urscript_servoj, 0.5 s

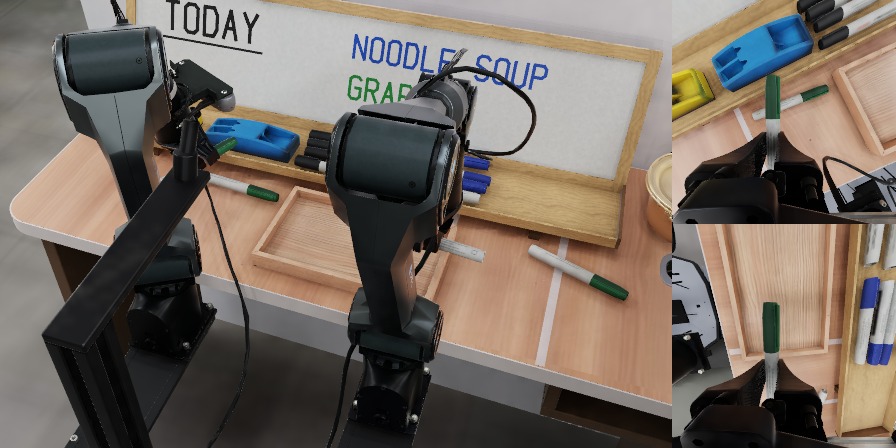R joints -1 71 -38 0 59 -82, 187 -140 86, 7 1 -100, 100 -6 7, 16. L joints 30 76 -39 -18 47 67, 228 237 78, 29 -9 -95, -39 -92 -4, 15. Camera -516 -281 765, 68 27 -68, 36 -93 0
servoj([-0.0204, 1.2355, -0.6634, 0.0014, 1.0303, -1.4390]) # right
rq_move(215) # right
servoj([0.5267, 1.3306, -0.6799, -0.3170, 0.8201, 1.1658]) # left
rq_move(215) # left

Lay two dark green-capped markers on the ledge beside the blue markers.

servoj([-0.4872, 1.1285, -0.6238, 0.0518, 1.0386, -1.9193]) # right
rq_move(255) # right
servoj([0.1025, 1.2868, -0.6619, -0.2032, 0.7176, 0.8488]) # left
rq_move(255) # left
